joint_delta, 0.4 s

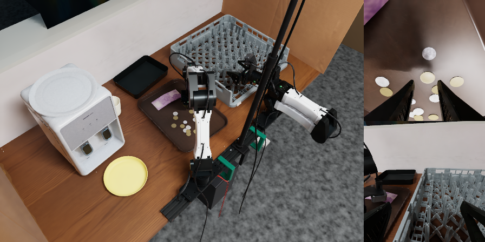R joints -1 1 1 -5 -8 1, 242 -233 188, 99 11 -8, 11 -99 -2, 93. L joints -41 120 85 -54 1 3, 303 -6 37, 3 -2 -100, -69 -72 0, 32. Camera -302 672 1134, 42 -42 -80, -70 -71 1

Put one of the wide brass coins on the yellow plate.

L501524494503499501499
